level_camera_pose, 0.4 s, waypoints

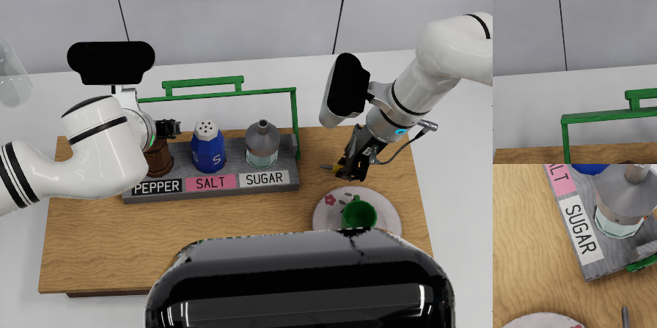R 153 829 468, -26 97 6, 22 0 98, 14. L -143 748 487, -3 82 57, 100 0 4, 24. Camera 971, 0 87 50, 100 0 0
R538707367474597506522500598014 L464687372497582557600500504024

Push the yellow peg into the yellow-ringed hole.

R538707367474596505522501598000 L464689372497582558600500504000
